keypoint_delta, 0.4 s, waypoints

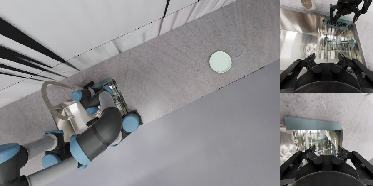R -305 1165 121, 42 88 21, 80 -47 38, 85. L -321 1157 -90, -6 85 53, 88 -21 43, 85. Camera 1422, -1 100 9, 100 1 0

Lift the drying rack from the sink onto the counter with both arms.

R500500500500500500500500500 L493550525
